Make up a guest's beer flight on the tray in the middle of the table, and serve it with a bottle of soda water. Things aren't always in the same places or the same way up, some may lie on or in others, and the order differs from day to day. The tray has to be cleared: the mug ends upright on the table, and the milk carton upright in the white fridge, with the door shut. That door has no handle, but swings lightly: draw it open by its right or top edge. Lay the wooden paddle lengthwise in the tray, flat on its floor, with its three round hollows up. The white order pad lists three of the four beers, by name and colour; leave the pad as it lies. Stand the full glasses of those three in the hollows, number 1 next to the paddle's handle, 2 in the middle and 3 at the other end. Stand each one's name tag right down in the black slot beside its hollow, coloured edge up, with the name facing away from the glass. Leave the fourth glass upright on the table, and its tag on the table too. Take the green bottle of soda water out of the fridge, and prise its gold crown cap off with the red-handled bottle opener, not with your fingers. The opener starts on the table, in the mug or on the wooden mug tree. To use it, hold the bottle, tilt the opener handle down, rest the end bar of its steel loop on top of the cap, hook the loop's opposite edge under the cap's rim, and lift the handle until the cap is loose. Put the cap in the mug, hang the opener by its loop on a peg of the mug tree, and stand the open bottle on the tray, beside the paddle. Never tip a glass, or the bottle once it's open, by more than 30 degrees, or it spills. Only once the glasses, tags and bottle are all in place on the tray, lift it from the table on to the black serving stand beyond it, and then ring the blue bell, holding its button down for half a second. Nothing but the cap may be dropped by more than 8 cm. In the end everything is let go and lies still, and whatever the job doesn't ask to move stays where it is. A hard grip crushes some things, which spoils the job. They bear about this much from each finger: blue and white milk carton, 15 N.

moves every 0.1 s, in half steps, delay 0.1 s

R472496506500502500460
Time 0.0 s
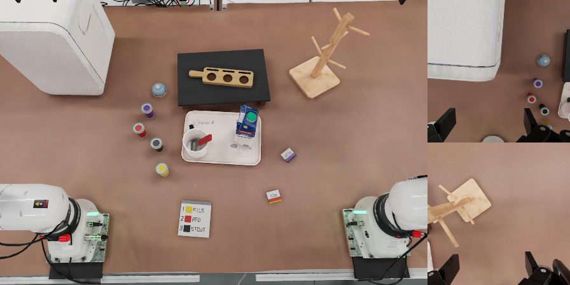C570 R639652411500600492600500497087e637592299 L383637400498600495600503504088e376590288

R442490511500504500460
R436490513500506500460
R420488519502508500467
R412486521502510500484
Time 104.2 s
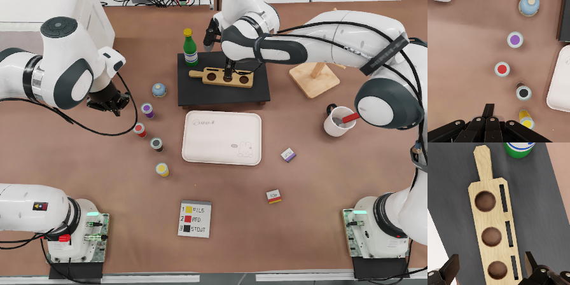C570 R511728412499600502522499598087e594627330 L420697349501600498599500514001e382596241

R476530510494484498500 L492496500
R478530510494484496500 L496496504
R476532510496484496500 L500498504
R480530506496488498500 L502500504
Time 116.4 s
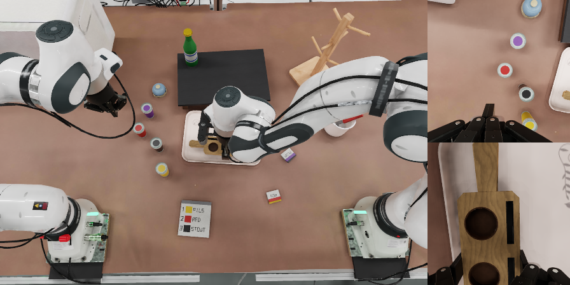C570 R508754341502600498508502600071e592612311 L419697350501600500599500514001e382597239

R480502512
R480498512504498504490
R480498512504498504490
R482498510
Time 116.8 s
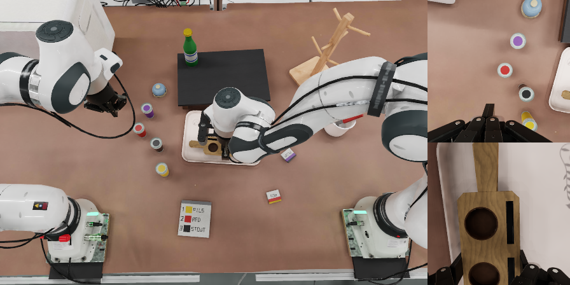C570 R507755341501600499508501600071e591612311 L419697350501600500599500514001e382597239

R486500508
R490502506
R494502504
hold
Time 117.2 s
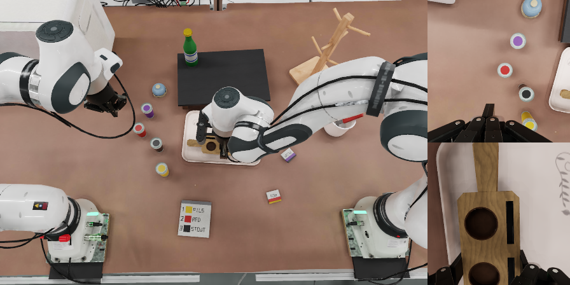C570 R505755342500600500508500600071e591613311 L419697350501600500599500514001e382597239

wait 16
R502506498
R502514498498500498490
R504522498
R504528496496500498490
R502530496
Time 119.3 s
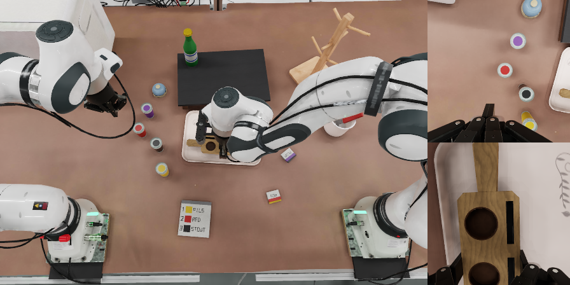C570 R505756342500600500508500600071e590613312 L419697350501600500599500514001e382597239

R500530496
R496530498496500498490
R494528500
R492528502
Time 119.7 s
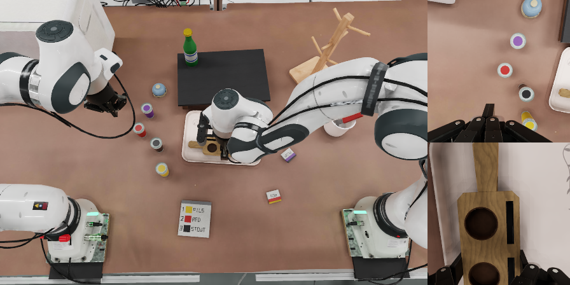C570 R507758341502600498508501600071e590614312 L419697350501600500599500514001e382597239

R490524502
R490520502
R490516502
R490514502
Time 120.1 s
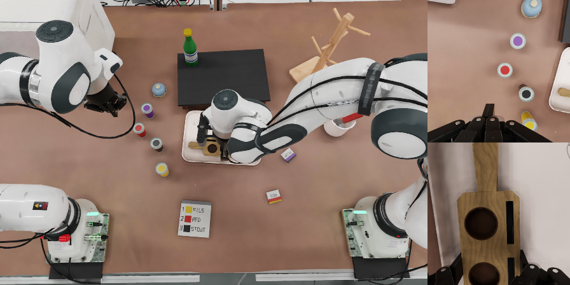C570 R507760341502600498508502600071e589616313 L419697350500600500599500514001e382597239

R490514502
R490514502
R492512500
R496512500
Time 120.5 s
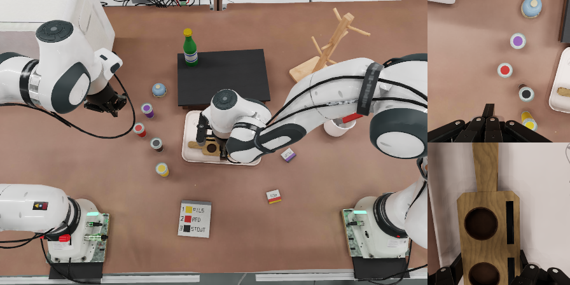C570 R506760342502600498508502600071e589616313 L419697350501600500599500514001e382597239

R498512498
R498512498
R498512498
R498512498498500500514
R498512498498500500508
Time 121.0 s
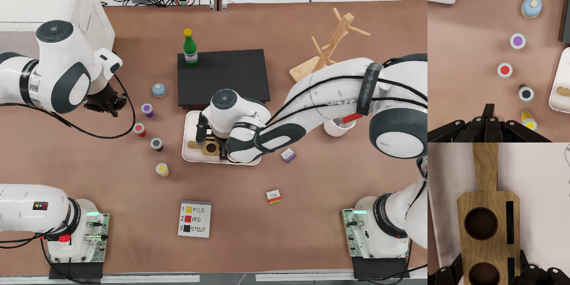C570 R506760342502600498508502600071e588616313 L419697350500600500599500514001e382597239

R498512498498500500508
R498510498
R498506498
R502506494
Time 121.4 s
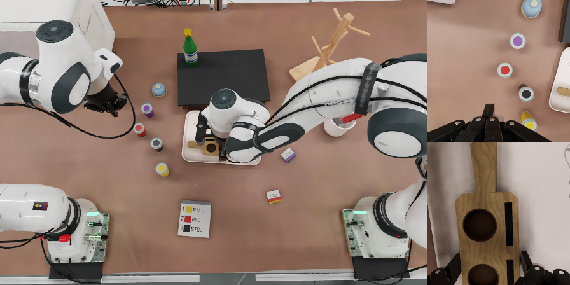C570 R505761342502600498508502600079e588617314 L419697350500600500599500514001e382597239

R502506494
R502506494
R502506494
R502506494
R502506494
R502506494
R502506494
R502506494
R502478494
R504450492498498498500
R512424478502486494500
R524398462506474490500
R540392446510460486500
